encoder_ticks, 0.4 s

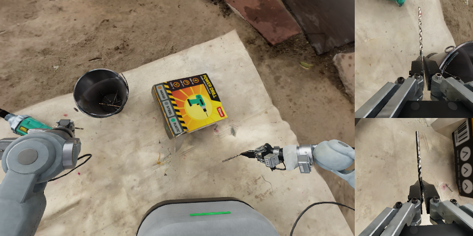R joints -50 23 -29 97 -3 18 -38, 256 -191 160, 0 63 -77, 92 30 25, 6. L joints 83 -32 -34 -108 -130 -18 -69, 368 509 251, 29 29 -91, 96 -3 29, 5. Camera 298 201 852, 18 -12 -98, -2 -99 12
1476,2309,1719,3151,2009,2255,1616,6,2990,1686,1660,821,566,1842,1264,5

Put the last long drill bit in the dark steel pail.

1484,2336,1732,3179,2004,2227,1646,0,2862,1687,1669,844,482,1786,1202,0
